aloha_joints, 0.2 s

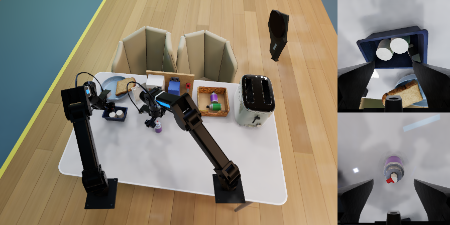R joints 42 149 119 -56 1 -18, 383 39 105, 0 0 -100, -84 55 0, 73. L joints 15 147 102 -37 19 34, 483 330 102, 18 -26 -95, 39 91 -17, 64. Camera -191 -28 1101, 54 0 -84, -4 -100 -3
[0.259, 2.567, 1.786, -0.653, 0.338, 0.587, 0.76, 0.724, 2.602, 2.070, -0.980, 0.009, -0.320, 0.87]

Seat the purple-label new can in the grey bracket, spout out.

[0.259, 2.567, 1.786, -0.653, 0.338, 0.587, 0.77, 0.728, 2.655, 2.062, -0.919, 0.009, -0.312, 0.88]
